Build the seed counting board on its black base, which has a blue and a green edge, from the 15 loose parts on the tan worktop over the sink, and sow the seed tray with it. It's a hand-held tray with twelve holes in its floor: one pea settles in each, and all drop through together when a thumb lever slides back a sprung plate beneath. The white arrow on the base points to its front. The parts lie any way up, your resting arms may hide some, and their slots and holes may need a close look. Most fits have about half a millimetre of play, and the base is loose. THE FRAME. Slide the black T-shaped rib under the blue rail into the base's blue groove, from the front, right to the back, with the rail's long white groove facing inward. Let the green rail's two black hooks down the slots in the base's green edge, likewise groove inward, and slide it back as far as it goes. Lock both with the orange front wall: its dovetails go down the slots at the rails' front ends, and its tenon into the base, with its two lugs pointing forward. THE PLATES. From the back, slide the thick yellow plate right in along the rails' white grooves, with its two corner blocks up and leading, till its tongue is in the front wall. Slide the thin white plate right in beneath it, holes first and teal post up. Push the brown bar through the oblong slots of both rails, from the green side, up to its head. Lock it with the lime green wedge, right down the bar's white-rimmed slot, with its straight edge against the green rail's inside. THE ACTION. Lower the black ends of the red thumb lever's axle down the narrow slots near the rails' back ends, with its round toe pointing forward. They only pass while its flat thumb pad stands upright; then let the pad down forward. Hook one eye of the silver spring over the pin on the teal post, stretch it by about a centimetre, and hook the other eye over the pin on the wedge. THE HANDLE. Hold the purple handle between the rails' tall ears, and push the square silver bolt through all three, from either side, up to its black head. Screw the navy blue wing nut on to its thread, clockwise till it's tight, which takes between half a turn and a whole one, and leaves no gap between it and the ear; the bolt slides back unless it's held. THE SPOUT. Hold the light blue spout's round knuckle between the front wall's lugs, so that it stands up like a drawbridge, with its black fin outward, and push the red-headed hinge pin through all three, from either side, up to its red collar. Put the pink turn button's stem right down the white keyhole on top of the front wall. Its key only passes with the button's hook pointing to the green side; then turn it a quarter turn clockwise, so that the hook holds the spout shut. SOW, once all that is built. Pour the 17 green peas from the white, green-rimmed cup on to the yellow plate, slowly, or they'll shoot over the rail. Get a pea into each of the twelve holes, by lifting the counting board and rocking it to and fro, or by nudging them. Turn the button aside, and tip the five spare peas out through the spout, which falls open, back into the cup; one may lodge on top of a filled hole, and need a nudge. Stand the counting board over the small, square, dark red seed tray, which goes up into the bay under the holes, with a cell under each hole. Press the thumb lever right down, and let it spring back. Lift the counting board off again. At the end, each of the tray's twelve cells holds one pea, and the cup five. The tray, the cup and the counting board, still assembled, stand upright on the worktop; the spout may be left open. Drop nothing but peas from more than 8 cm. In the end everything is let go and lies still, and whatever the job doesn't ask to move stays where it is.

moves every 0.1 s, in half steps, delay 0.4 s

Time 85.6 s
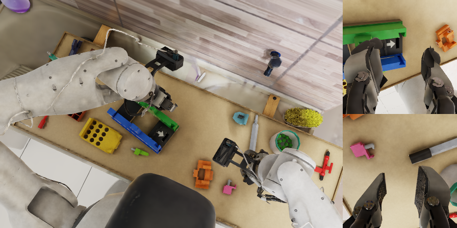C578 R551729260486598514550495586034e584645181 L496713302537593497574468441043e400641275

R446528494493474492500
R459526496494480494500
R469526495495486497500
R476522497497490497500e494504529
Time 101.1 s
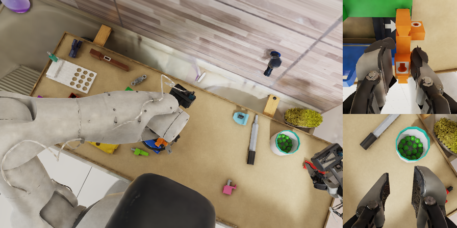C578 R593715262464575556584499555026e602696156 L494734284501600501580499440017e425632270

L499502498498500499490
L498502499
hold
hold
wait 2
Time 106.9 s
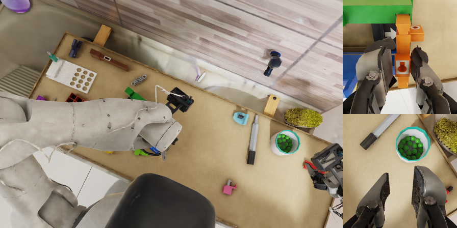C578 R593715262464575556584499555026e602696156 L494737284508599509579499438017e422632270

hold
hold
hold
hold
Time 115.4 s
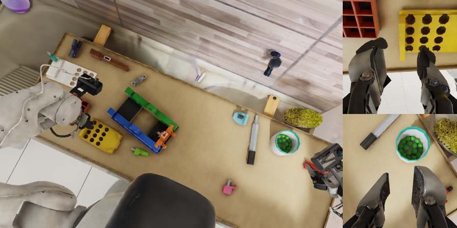C578 R593715262464575556584499555026e602696156 L430744295500600500587500450033e373646251

L500514500
L499514498
L499512498
L499512498
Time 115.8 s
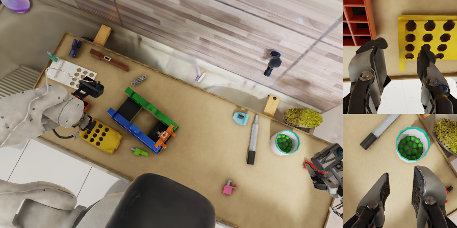C578 R593715262464575556584499555026e602696156 L430749294500600500587500450033e373647254

L499510498
L499510498
L500510500
L499506498
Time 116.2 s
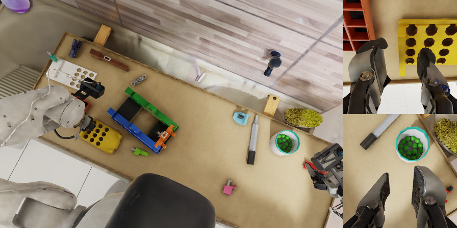C578 R593715262464575556584499555026e602696156 L430751294500600500587500450033e373648256

hold
L500500500500500500466
L500500500500500500466
L500500500500500500479
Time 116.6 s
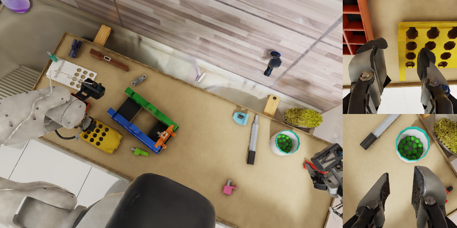C578 R593715262464575556584499555026e602696156 L430753294500600499587500450033e373648257

L500500500500500500493
L500500500500500500493
L500500500500500500493
hold
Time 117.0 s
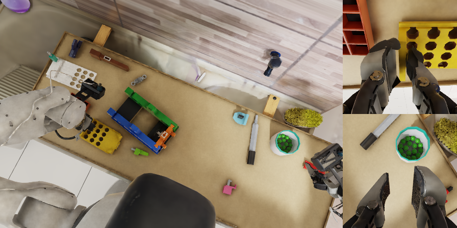C578 R593715262464575556584499555026e602696156 L430753294500600499587500450008e373648257

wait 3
L500482500
L500464500
L479436515
L460416525
L458414553504502501493
L465424571502506499492
L480452579502506499492
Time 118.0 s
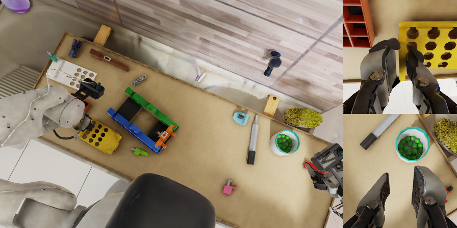C578 R593715262464575556584499555026e602696156 L429748293500600498586499450008e373647254

L493476578502506499493
L497490566500508500493
L500500567500506500493e536488548
L505510570500506500492e541488552
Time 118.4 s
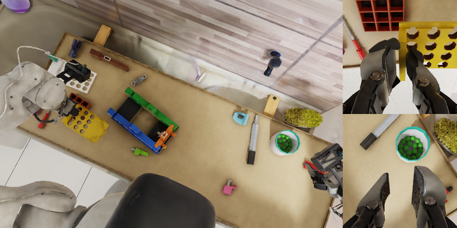C578 R593715262464575556584499555026e602696156 L422733304500600499584499446008e373644248

L502514568501506502493
L513524561499506502493
L522532558498506501493
L522534550
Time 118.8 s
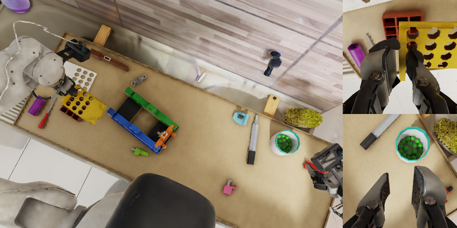C578 R593715262464575556584499555026e602696156 L422731318501600500581499442008e378644257

L511522530500502500492
L518520511
L525522505
L523522501
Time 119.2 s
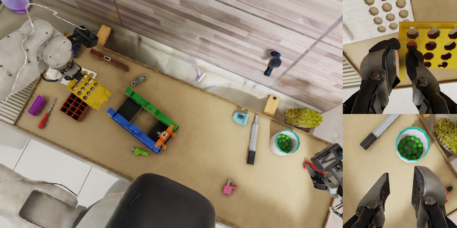C578 R593715262464575556584499555026e602696156 L424736331500600499579499439008e385645268

L519518500
L515514500
L513512500
L511510501
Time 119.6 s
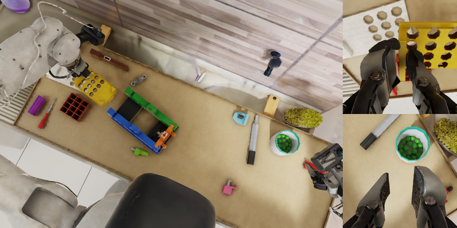C578 R593715262464575556584499555026e602696156 L428741334500600500579500438008e389646273

L511508501
L509506501500502500492
L509506501
L509506501
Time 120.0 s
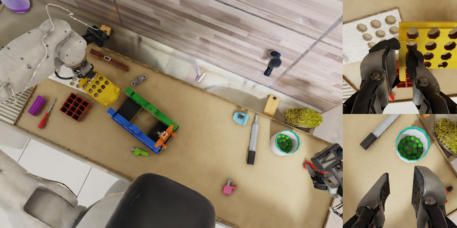C578 R593715262464575556584499555026e602696156 L431744334500600500579500438008e391646275

L506504500
hold
hold
hold
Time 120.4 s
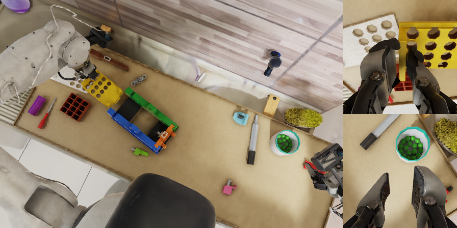C578 R593715262464575556584499555026e602696156 L433745334500600499578499437008e392646276

hold
hold
hold
L501500498499500502492
L503502495497498503492
L503502495
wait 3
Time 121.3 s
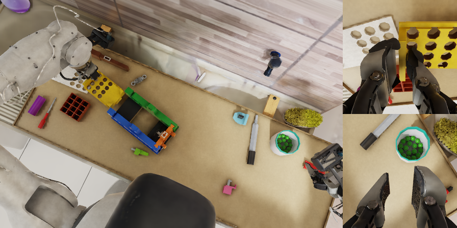C578 R593715262464575556584499555026e602696156 L434746334500600499578500438008e393646277

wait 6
L501500498
L503500497
L503500497
L501500496
L502498499
L504498501
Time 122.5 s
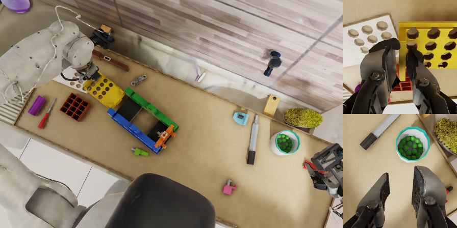C578 R593715262464575556584499555026e602696156 L434746333499600498579500438008e394646277

L506500498
L505500496
L505500494
L505500496
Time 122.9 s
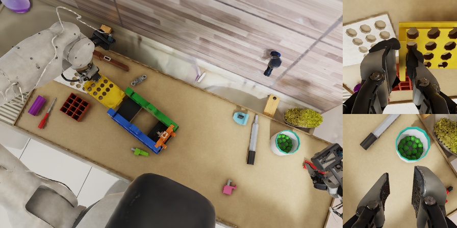C578 R593715262464575556584499555026e602696156 L434746332499600498578500438008e394646277

L504498499
L504496499
L504500499
L504502499
